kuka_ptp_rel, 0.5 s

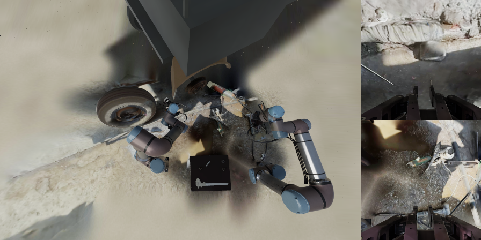R joints 103 -101 103 -92 -89 105, 372 -255 301, 0 1 -100, 100 -3 0, 24. L joints 61 -73 126 -160 -73 -44, 564 404 43, 39 11 -92, -31 95 -1, 26. Camera 90 299 1480, 22 1 -97, 5 -100 0

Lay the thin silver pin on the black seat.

R: GRIP(24.1)
L: PTP_REL {A1 -0.14, A2 -0.04, A3 0.08, A4 -0.12, A5 0.02, A6 0.25}
L: GRIP(25.1)
